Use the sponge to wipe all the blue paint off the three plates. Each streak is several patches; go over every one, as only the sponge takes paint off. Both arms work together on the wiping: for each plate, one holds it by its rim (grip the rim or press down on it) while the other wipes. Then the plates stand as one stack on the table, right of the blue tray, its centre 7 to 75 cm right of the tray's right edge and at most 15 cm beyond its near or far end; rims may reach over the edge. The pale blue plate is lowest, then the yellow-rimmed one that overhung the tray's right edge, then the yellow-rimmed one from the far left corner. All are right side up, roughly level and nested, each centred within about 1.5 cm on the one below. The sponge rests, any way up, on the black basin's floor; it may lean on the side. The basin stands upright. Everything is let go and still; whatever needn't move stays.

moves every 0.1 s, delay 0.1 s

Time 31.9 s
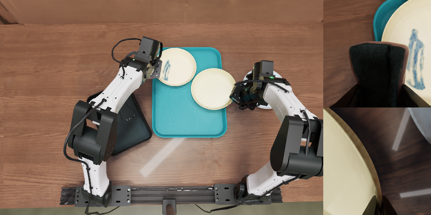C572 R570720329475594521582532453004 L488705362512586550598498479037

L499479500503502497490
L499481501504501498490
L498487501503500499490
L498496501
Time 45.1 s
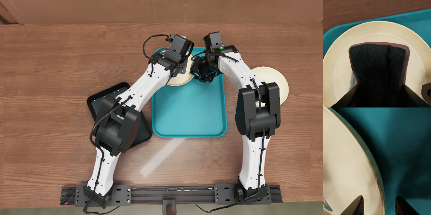C572 R531723358463591517582541460031 L512704367515582555597497477036

hold
hold
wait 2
R500499500500500500469 L498512500
R500499500500500500469 L497524501
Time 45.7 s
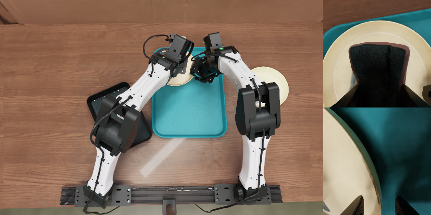C572 R531724357463591517582540459020 L512705368515581556597497478036

R500499500500500500492 L494536499
L492542499
L492535499
L493526500
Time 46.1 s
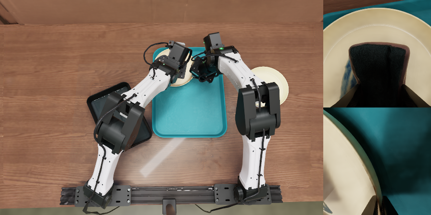C572 R531724358463591517581541458006 L512716367516581556597497478036

L495518501
L496514502
L495513501
L494512499497501501490
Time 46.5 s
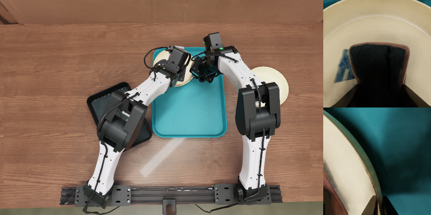C572 R531724358463591517581541458006 L513721368516580557597496478036

L486511504493501502490
L479509511489501503490
L480508520487501503490
L482507528488501503490
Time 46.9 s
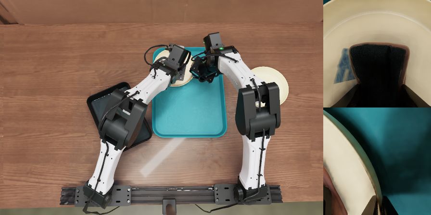C572 R531724358463591517581541458006 L512721368515585551597496477036

L488507533491500502490
L496507533493501501490
L498507522495501500490
L497508513
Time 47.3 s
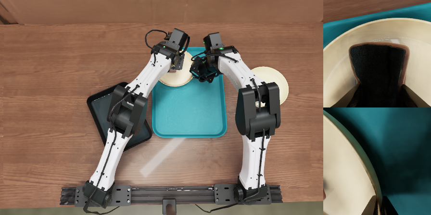C572 R531724358463591517581541458006 L510721378511590541598498479036

L493508499501501498490
L490507490503501498490
L487506480504501499490
L485506473502501500490
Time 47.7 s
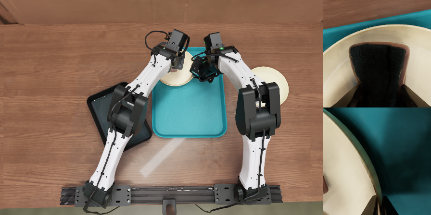C572 R531724358463591517581541458006 L511722378514587547597496478036

L488506467501501501490
L491508466501500502490
L496509466502500502490
L502509465502500501490
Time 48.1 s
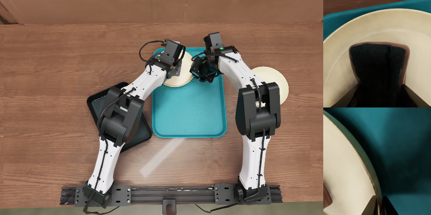C572 R531724358463591517582541460006 L508721372516582555597496478036

L502509472
L501510479496501501490
L503501493494501500490
L506492503493501500490
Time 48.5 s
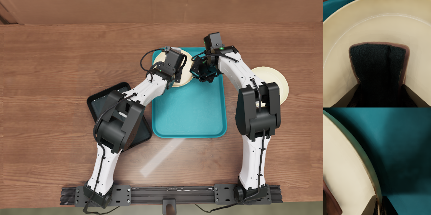C572 R531724358463591517582541460006 L509721367514580559598499478036

L507470507493501500490
L508451511495501498490
L492441499499499496490
L476442486502497495490
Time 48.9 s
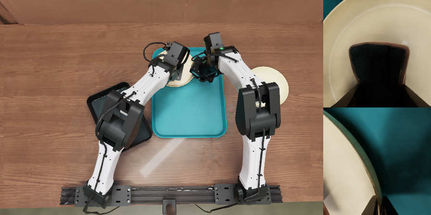C572 R531724358463591517582541460006 L508716365509587548598501478036

L458457464501495496490
L446463457503493496490
L443470456504492496490
L443477454503492497490
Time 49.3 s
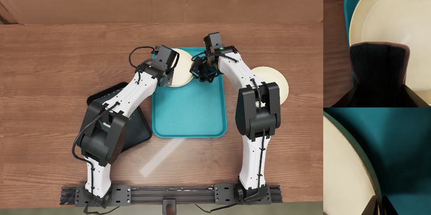C572 R531724358463591517582541459006 L496709353508588547599500483036

L444481453503492497490
L444482453503492498490
L444483453504492498490
L445484454504493498490
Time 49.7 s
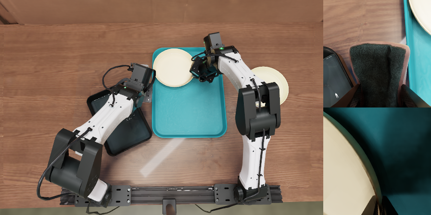C572 R531724358463591517582541459005 L476707335503588547600501493036

L450487457504494498490
L455490461503496498490
L470503473503499499490
L482514483
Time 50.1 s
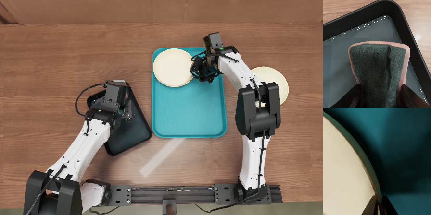C572 R531724358463591517582541459005 L458706321498587549600501503036

L493512491
L497503495
L500494501502502498490
L500492503502501498490
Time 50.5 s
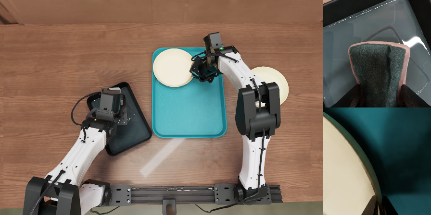C572 R531724358463591517582541459005 L455711317498588548600501503036

L500493502502501498490
L500492503502501498490
L500493502502501498490
L500493502
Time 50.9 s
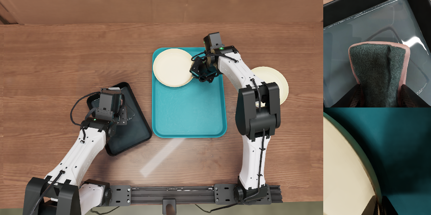C572 R531724358463591517582541459005 L455711317499587549600500502036

L500495502
L500497501
L500498501
L500498501
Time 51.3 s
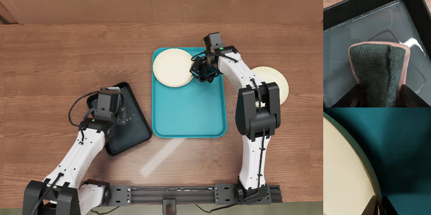C572 R531724358463591517582541459005 L455710317500587549600499502036

L500498502
L500498502
L500498502
L500498502
L500498502
L500498502
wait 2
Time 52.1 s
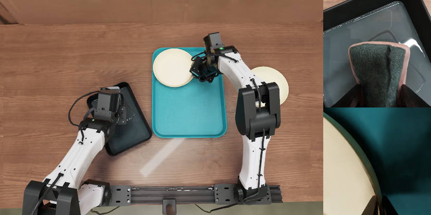C572 R531724358463591517582541459005 L455709318500587550600499502036

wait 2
R501483499 L500514500
R501465497 L500528500
R514449495 L499538496
R527436497504502502496 L498548485493500502490
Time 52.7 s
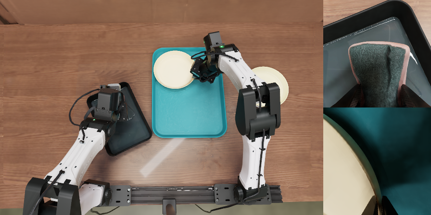C572 R532722354466593511583536458005 L456710321501583555600498502036

R547442498507503504496 L498541485494500502490
R566455499509505505496 L498534487495500501490
R578473490507505504496 L498526487494500501490
R577488480502504504496 L498520487494500501490
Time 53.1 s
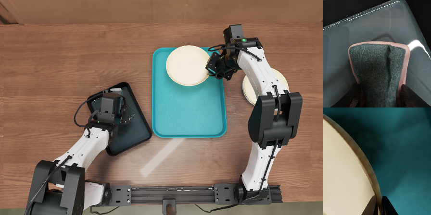C572 R549708352468593516583535456005 L455719321501584554600498502036

R572493477501502505496 L498515488495501501540
R569490478502501505496 L498514488496500501540
R569486478503501506496 L498513488496500501532
R568484480505501506496 L499510490496500501500
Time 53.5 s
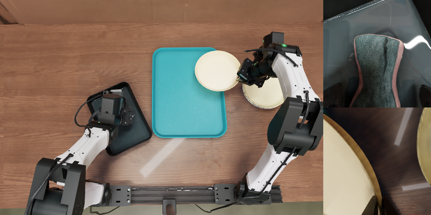C572 R577708344471595515580532450005 L455720319501585552600498502074

R568485482506500506496 L500494495
R569484485507500505496 L500481497
R569483490508500505496 L501457505
R569489492508501505496 L503436516507500499500
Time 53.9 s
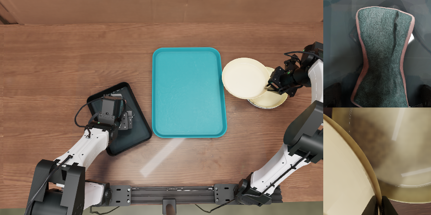C572 R606704334472595516579532447005 L454719314499590544600500502076

R554502494506501506496 L503437517508500499500
R540509497505500506496 L502447514506500499500
R521517501505500506496 L502468509504500500500
R508523505505500505496 L502481507504500500500
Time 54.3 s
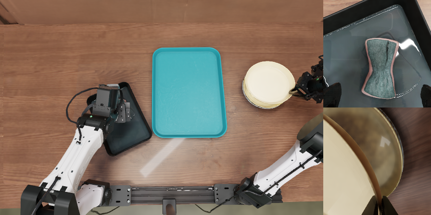C572 R622706329472594516578533446005 L455704318500588548600500501076

R501517506505501506496 L501489504
R495513501502502508496 L501491503
R494509501502503508496 L501491503
R494508501502503508496 L501491503
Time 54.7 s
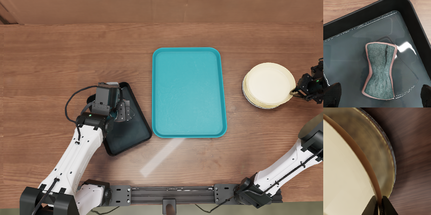C572 R624709330473595518580533449005 L455703319500587548600499501076

R494507501502503508496 L501492503
R495506502502503507496 L500494503
R496506502502503507496 L500497501
R497503501502503505496
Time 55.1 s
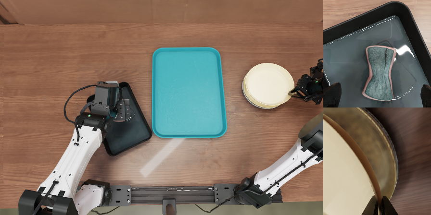C572 R623710330470594518579535449005 L455701319500587550600499502076

R498501501502502503496
R498499501
R499498501
R500498500
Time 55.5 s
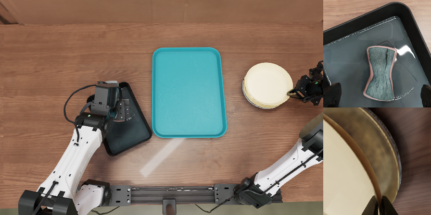C572 R622711331467592520576539449005 L455701319499586550600500502076

R501498500
R501498500
R501498500
R501498500
R501498500
R501497500
R501498500
R501498500
R501498500
R501498500
R501498500
R501498500
R501498500
R502502502
R504507504
R504510504
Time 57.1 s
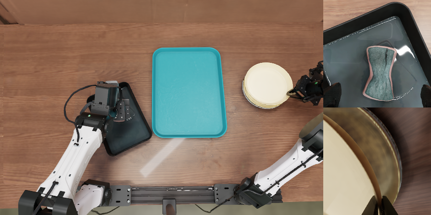C572 R622712331467592521576539448005 L455701319499586550600500502076

R504514503
R502517502
R501521500497500502496
R499520497496500503496
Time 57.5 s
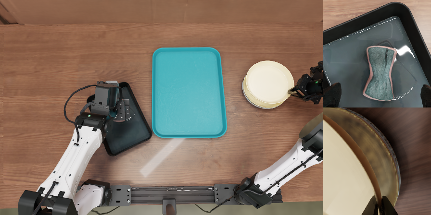C572 R624712333469592524577539450005 L455701319499586550600500502076

R498520496496500503496
R499517497496500503496
R499516497497500503496
R499515497497500502496
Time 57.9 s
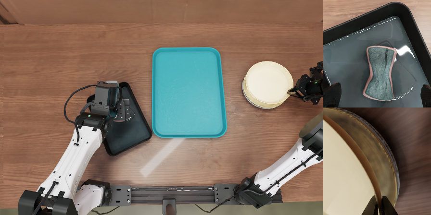C572 R624713333469592523577539449005 L455701319499586550600500502076

R499515497497500502496
R498513498497500502496
R498509498
R499504499
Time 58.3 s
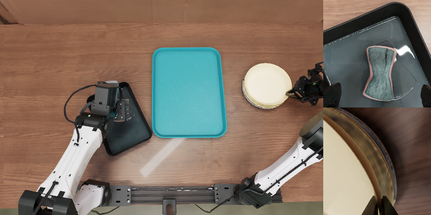C572 R624716332467592521576539448005 L455701319499586550600500502076

hold
hold
hold
R500499500500500500527
R500498500500500500527
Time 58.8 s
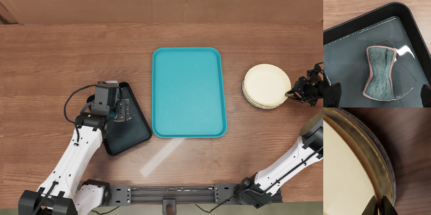C572 R624717332467592521576539448010 L455701319499586550600500502076

R500498500500500500517
R500497500
R504486499
R507474499
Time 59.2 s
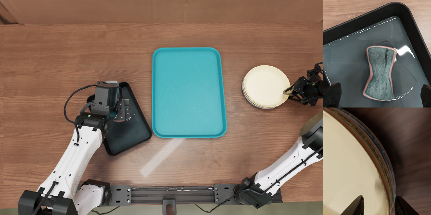C572 R623717331466592520576539448031 L455701319499586550600500502076

R514460501
R520451505504499497500
R519454504504499497500
R518461504504498497500
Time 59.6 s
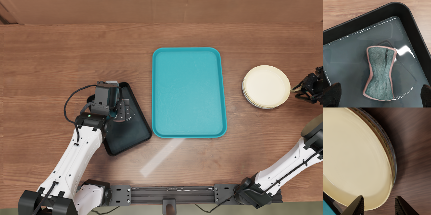C572 R626705330465592519574539446031 L455701319499586550600500502076

R512477504503498497500
R508489504503498497500
R504495502502498498500
R503496502
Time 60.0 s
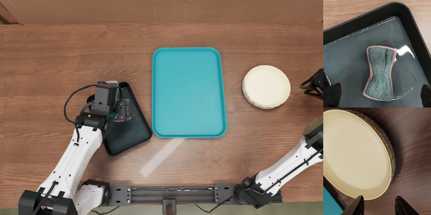C572 R629698330466592520575539446031 L455701319499586550600500502076

R503496502
R503496502
R503496502
R503497501
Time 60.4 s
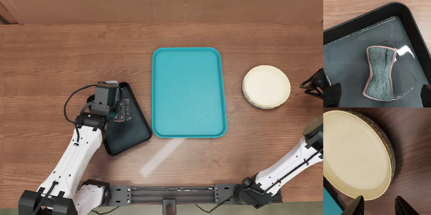C572 R629698331467592521576539448031 L455701319499586550600500502076

R502499500
hold
hold
hold
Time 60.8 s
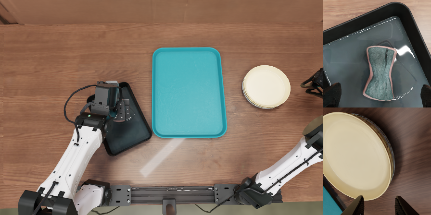C572 R630697331467592521576539448031 L455701319499586550600500502076

hold
hold
hold
hold
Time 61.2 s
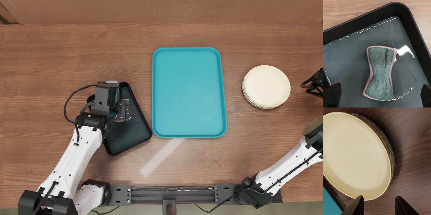C572 R630697331467592521576539448031 L455701319499586550600500502076

hold
hold
hold
hold
